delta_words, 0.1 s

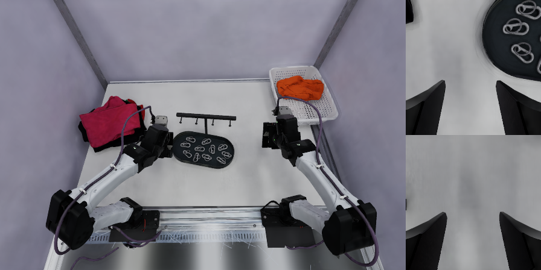R 272 811 466, 0 69 73, 100 -1 1, 60. L -187 827 438, 3 72 70, 100 3 -7, 59. Camera 955, -2 86 52, 100 2 0

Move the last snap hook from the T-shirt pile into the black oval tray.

R right 0 open 1 L left 4 up 12 away 6 tipaway 5 cw 6 tipright 2 open 1
